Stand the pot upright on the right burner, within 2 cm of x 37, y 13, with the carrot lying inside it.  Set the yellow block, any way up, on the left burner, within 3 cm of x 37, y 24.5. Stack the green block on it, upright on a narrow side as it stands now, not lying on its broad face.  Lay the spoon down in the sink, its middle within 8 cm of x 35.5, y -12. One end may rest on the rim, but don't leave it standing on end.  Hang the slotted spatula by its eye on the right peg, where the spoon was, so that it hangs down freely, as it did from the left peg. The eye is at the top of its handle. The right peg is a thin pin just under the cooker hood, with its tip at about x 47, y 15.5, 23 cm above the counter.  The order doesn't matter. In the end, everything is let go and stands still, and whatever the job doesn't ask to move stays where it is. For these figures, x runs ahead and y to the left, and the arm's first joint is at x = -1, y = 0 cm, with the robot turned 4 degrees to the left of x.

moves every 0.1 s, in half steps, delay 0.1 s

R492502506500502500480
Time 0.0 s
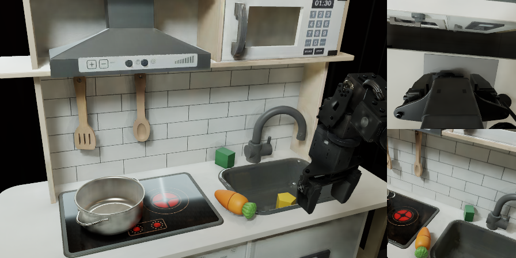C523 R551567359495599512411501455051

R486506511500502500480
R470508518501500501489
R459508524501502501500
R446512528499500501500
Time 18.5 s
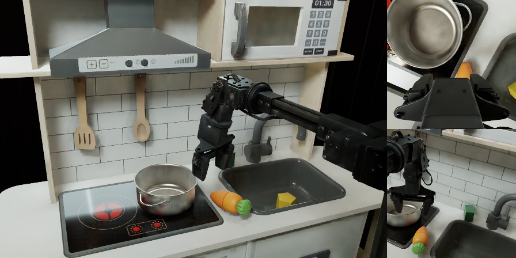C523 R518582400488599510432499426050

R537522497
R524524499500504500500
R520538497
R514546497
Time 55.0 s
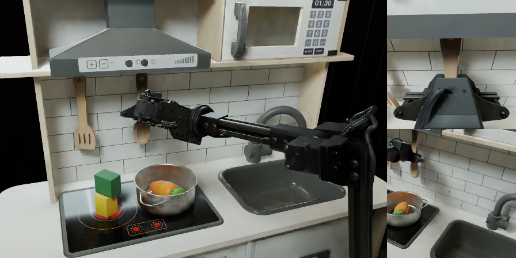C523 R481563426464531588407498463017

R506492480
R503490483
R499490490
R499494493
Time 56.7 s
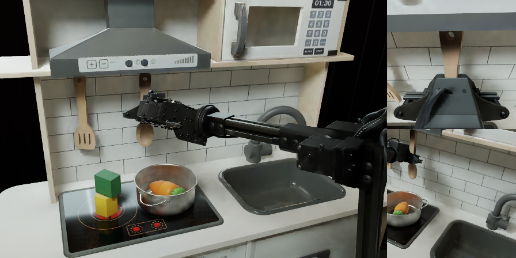C523 R483562423464534587407497463017

R540508511484508504490
R540508511484508504490
R540506511484508504490
R541508510483508503490
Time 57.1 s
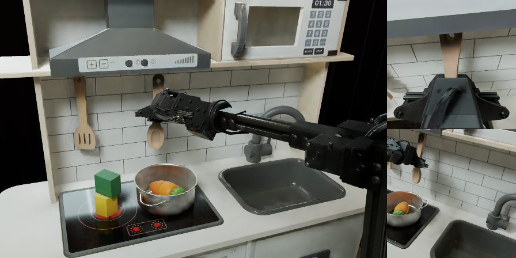C523 R489564424467542585406492467017

R540508509483508503490
R540508509482508504490
R541508510482508504490
R544508510483508506490
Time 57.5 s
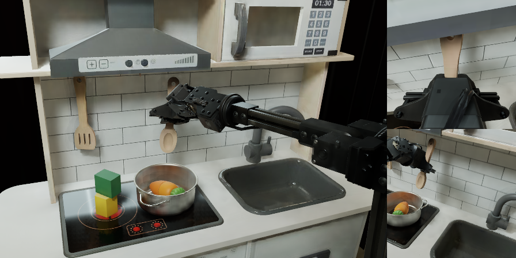C523 R496565425469552580405486473017

R547508507482508507490
R549512507479508504490
R554514506477510506490
R557516506476512507490
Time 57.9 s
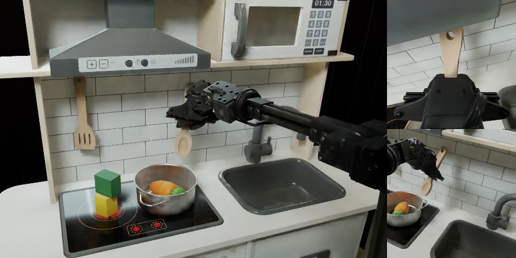C523 R505568425471564572404479480017

R564518502475512506490
R568524500472512506490
R571530500467512507490
R569538502465514507490
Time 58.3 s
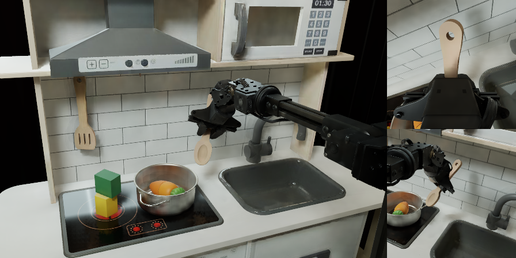C523 R517573425473576559404473492017

R548526503479510504490
R545522506480510506490
R555524501472510508490
R566532504469514508490
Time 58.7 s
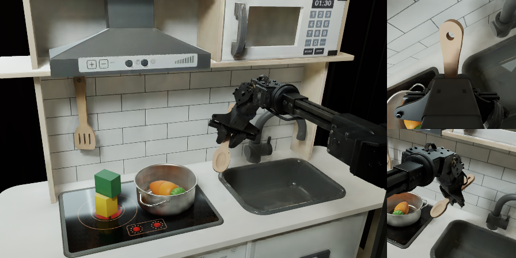C523 R525577423474584548405470501017

R569542507467514507490
R566544507466514508490
R566546507466514508490
R564546507466514508490
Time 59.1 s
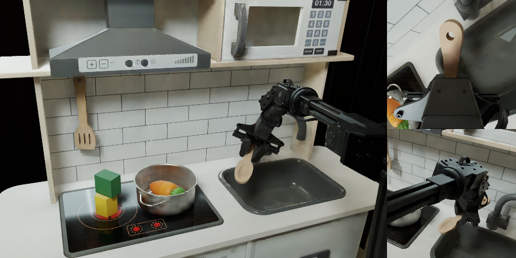C523 R537584423474592529407468517017

R558548507466514508490
R549548507466514508490
R544548507466516508490
R535560504475512508490
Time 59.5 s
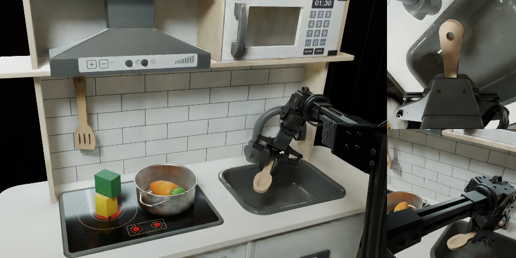C523 R548592423472596509410470532017

R528566503487506507490
R523560503492504506490
R513538501494502503490
R503534503496502504490
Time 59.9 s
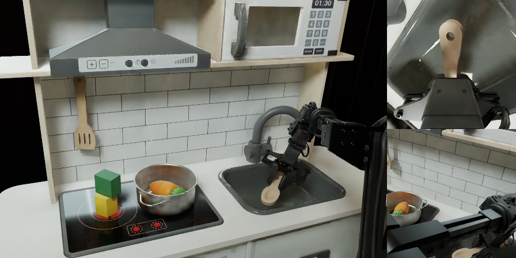C523 R553601423470595501412472538017

R500536503
R501538501496502504490
R501532501494502503490
R501528504
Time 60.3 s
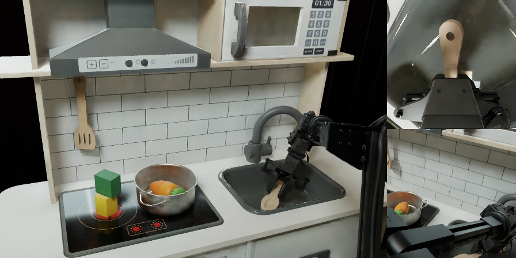C523 R553606423469595499412472539017

R501520504
R500518503
R500522503
R501524501
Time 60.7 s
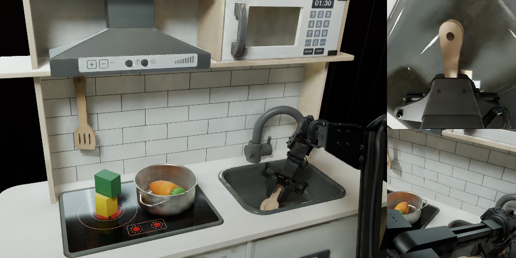C523 R553609423469595498412473540017

R501524501
R500516503499502504515
R500510503500502503515
R500508503500502503512
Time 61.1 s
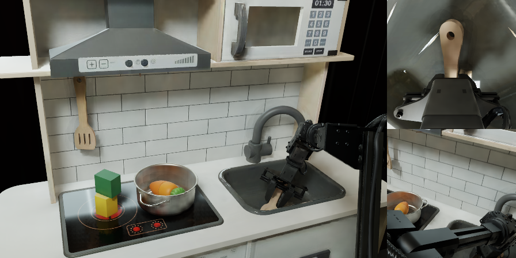C523 R553611423469595498412473540024

R500508503
R500506503
R500506503
R503506503
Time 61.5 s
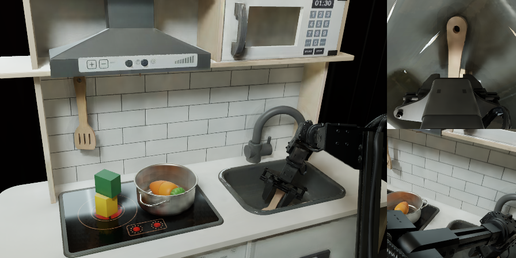C523 R553611423469595498413472540031

R501504501
hold
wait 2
R497468503
R496436504504500499500
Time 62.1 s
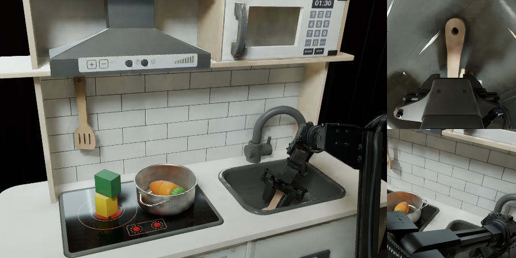C523 R553612423468595497413472541031

R476432499508498497506
R455438491513496496506
R443446489523492494500
R436450490531488492500
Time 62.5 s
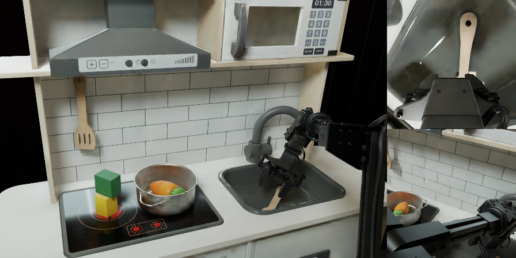C523 R549602424468595503413469539036

R436452487533488490500
R434452484531488492500
R446462486523490494500
R448464487523490494500
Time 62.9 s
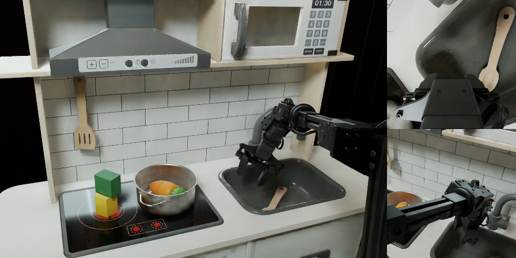C523 R535594422471593521409466526036

R441462489527492493500
R445464487523492494500
R442464484523490494500
R438462486527490493500
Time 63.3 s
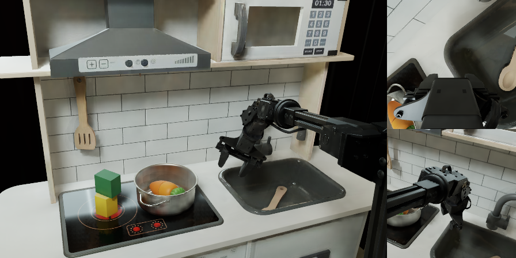C523 R527589421474591533408466518036

R443466486523488494500
R438460486527488496500
R431452490533490496500
R422460484530488493500
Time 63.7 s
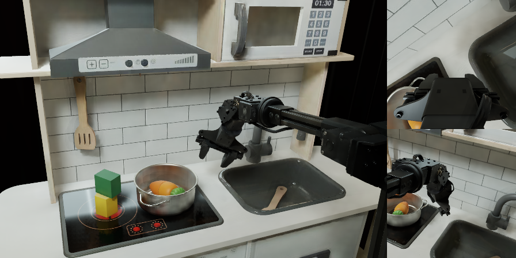C523 R516583419476585547406468508036

R424472483527488493500
R428472484525488494500
R432470486524488496500
R435468486524488496500
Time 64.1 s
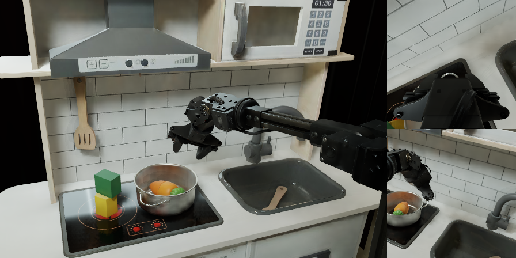C523 R503578417476576561404472497036

R436474484523490494500
R435478486523490494500
R435480486523490494500
R436480484521490496500
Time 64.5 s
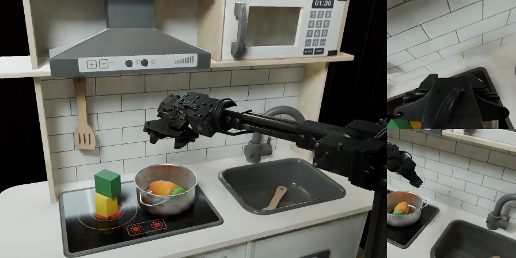C523 R492573415475566571403477488036

R438482483523490494500
R436480484524492493500
R431480484523490494500
R428482482524490493500
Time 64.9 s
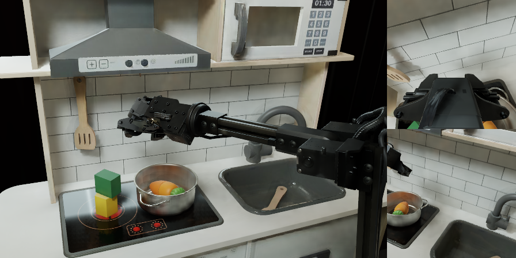C523 R480568414473555579404483479036

R429484483525492494500
R453492487516494496500
R462494487513496496500
R462484490517496497500
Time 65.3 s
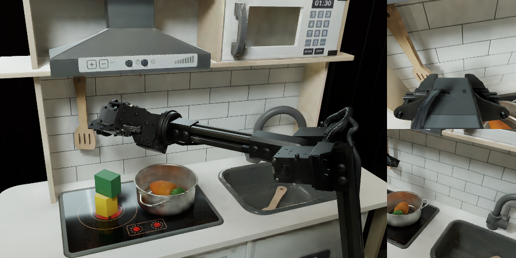C523 R469566412470544585405489472036

R459488487516496496500
R465492490511496497500
R476494493508498500500
R482494493507500499500
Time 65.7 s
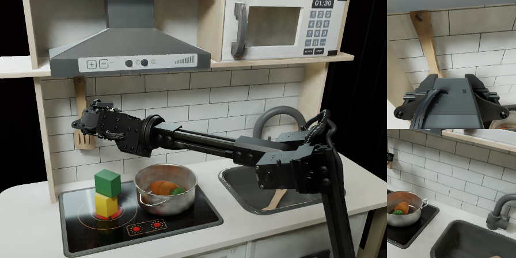C523 R462564411469537587405494469036

R483490494507500499500
R482490493508498497500
R486492494508498497500
R486492494508500500500
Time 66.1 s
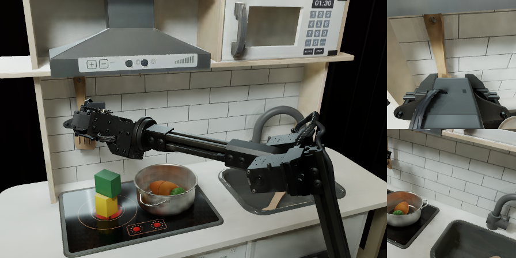C523 R460563411468534588406496468036

R483490494508500500500
R489494494
R496498496
R500496497
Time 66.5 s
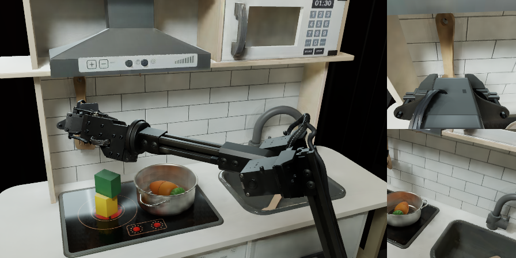C523 R457563410467532589406498466036

R500494497
R500494497
R500494497
R499496499
hold
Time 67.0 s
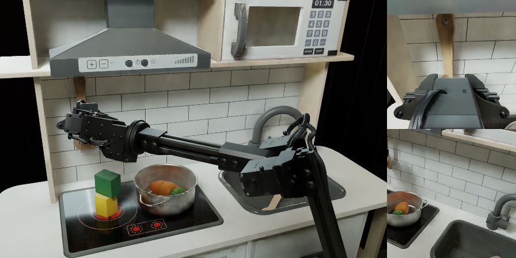C523 R457562410468531589406498467036

hold
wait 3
R496500513
R494500528500498497500
R493506535
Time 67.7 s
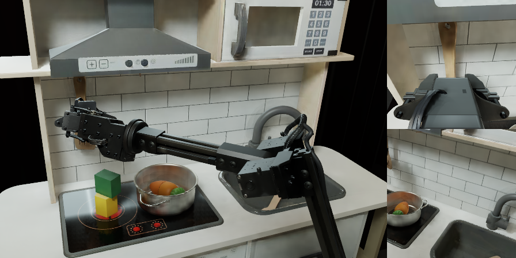C523 R456561410467530590406498466036

R491508537
R493510535
R494508528
R497508517497500500464
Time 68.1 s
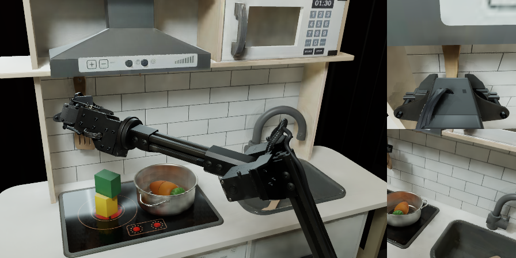C523 R454561416467530590406500466036

R500506508497498500464
R500504506499498499478
R501504504499500501484
R501504504499500501484
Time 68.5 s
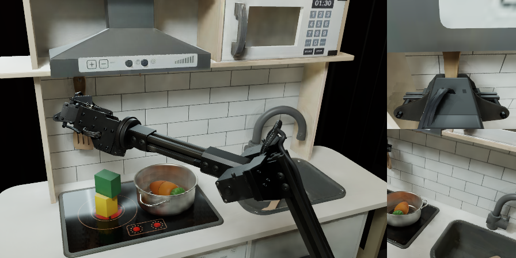C523 R453561417467530590406500466017

R501504504499498499484
R504498493
R507496484499500501490
R507492479
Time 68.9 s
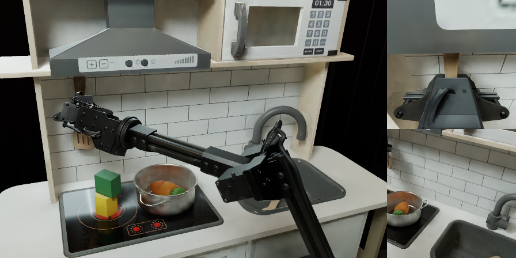C523 R454561417467530589406499465017

R506494480
R504492482
R509486483
R510486482
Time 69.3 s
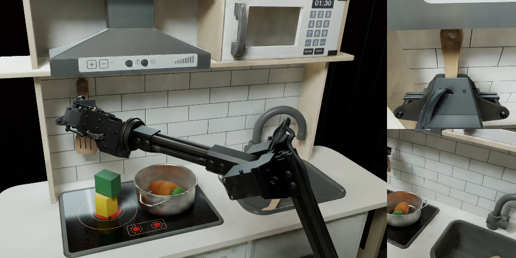C523 R455563415467532589406499466017

R509486480
R504486484
R501488490
R503490494
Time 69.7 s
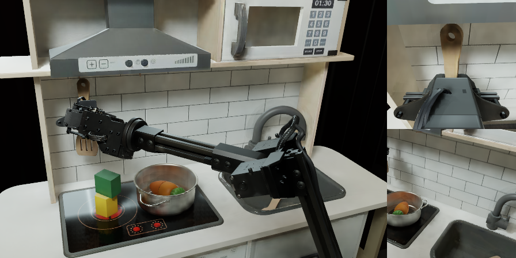C523 R456563413467532589406498466017

R503490494
R501488493
R503488494
R501492496
hold
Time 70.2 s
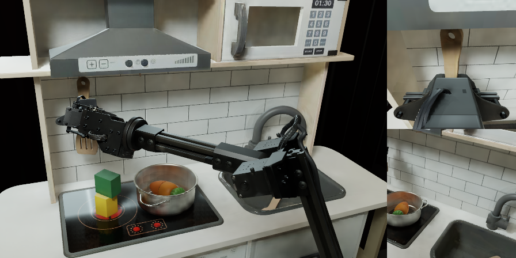C523 R456561412467531589406498466017

hold
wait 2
R513500507
R521498513501498501490
R535496516500492500490
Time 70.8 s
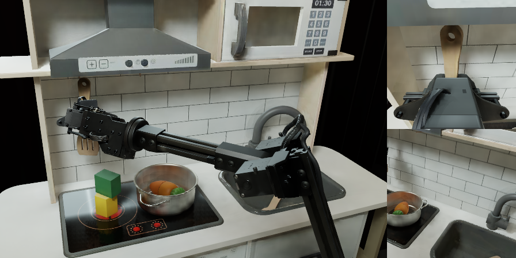C523 R457562412467532589406499465017

R547498516497488497490
R561494521499490499490
R564492521499490501490
R565492520499488499490
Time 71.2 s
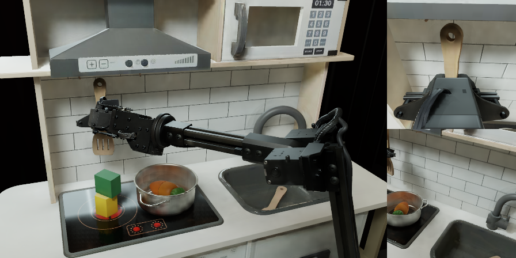C523 R465562413460532586410501457017

R562492520497490500490
R544492518
R533494516499496501490
R528498514499490501490
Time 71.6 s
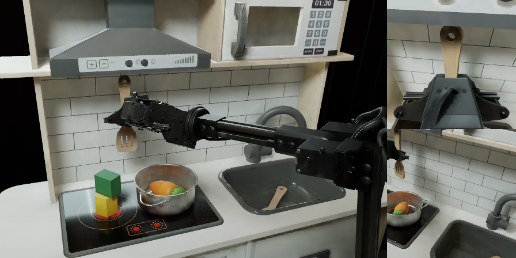C523 R474561416455534583413501451017

R524498513
R523496517
R516498516
R516500516
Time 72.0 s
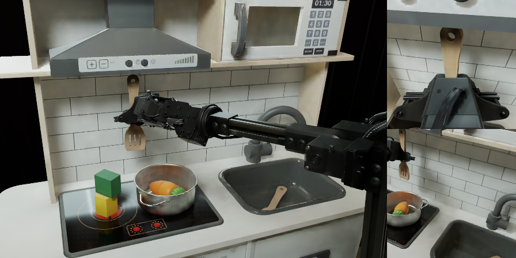C523 R478561418452534581414501448017

R511500517
R507502518
R503504520
R500504520
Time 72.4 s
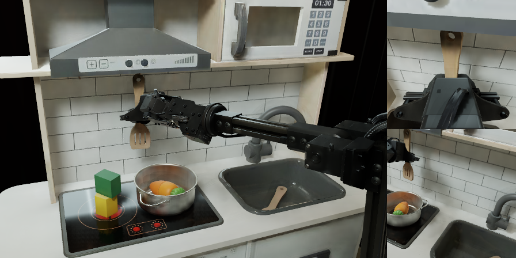C523 R480561420452534581414501449017

R500502517
R500506514
R500506508
R499504507
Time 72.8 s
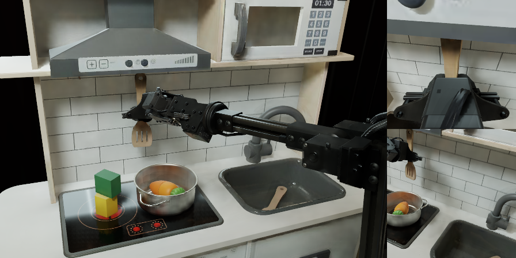C523 R481561422452534581414501449017

R499504507
R500504506
hold
hold
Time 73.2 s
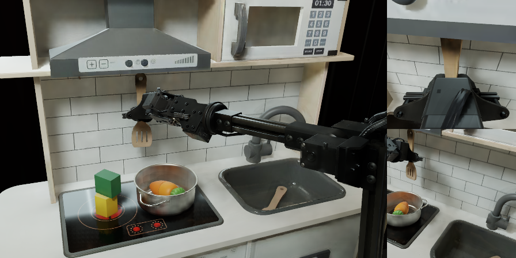C523 R481562423452534581414501449017

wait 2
R499500507499498499490
R499500513
R503502517
R503504514
